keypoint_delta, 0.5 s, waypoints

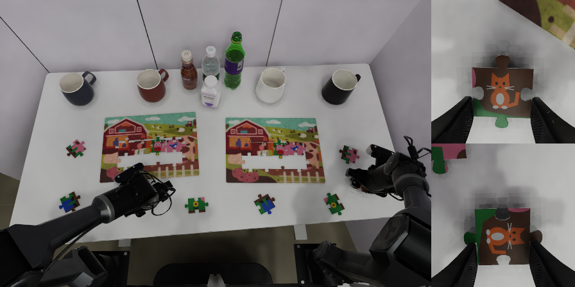R 446 819 206, 6 100 7, 91 -3 -40, 43. L -183 818 160, -9 99 9, 82 2 57, 49. Camera 848, 1 92 39, 100 -1 0

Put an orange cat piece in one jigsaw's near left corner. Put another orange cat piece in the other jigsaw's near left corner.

R357487546508502435483501537 L433487588517501458518502508
